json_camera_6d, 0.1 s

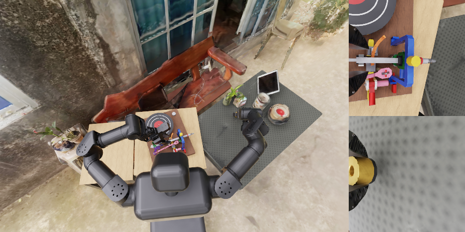R 514 -13 1429, 4 -2 100, -100 -2 4, 42. L -46 159 1194, 51 26 82, 33 82 -46, 36. Camera 1300, -2 -49 -87
{"right": {"position": [0.514, -0.013, 1.429], "rotation": [-0.019, 1.000, 0.024, -0.999, -0.020, 0.036], "gripper": 0.042}, "left": {"position": [-0.046, 0.159, 1.194], "rotation": [0.796, -0.504, -0.334, 0.330, 0.825, -0.460], "gripper": 0.036}}

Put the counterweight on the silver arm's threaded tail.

{"right": {"position": [0.513, -0.015, 1.429], "rotation": [-0.019, 0.999, 0.028, -0.999, -0.019, 0.032], "gripper": 0.000}, "left": {"position": [-0.047, 0.159, 1.194], "rotation": [0.796, -0.505, -0.333, 0.330, 0.825, -0.459], "gripper": 0.036}}
